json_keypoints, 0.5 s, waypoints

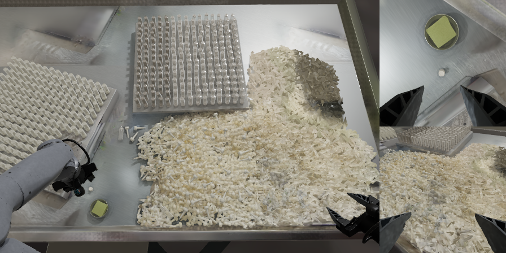R 252 -491 205, 69 43 -59, 50 -86 -4, 82. L 345 329 101, 1 0 -100, -50 86 0, 47. Camera 66 -44 1157, 42 0 -91, 0 -100 -1
{"right": {"points": [169.8, -542.4, 275.6, 226.9, -446.8, 207.6, 278.0, -535.2, 203.1]}, "left": {"points": [344.4, 328.9, 221.1, 328.3, 357.8, 100.9, 361.9, 299.7, 101.2]}}

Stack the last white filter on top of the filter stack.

{"done": true}
